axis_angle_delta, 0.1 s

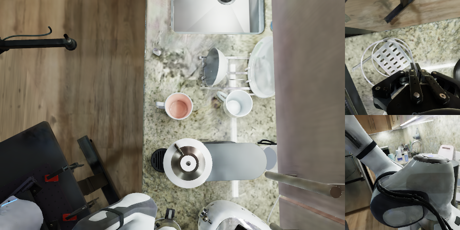R 435 -243 91, -1 2 -100, 64 77 1, 7. Camera 566 -32 1132, 6 10 -99, 88 -48 1

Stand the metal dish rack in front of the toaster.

position: 0.6 -0.5 -1.4; rotation: -0.77 -0.53 0.35 1.2; gripper: 3.2
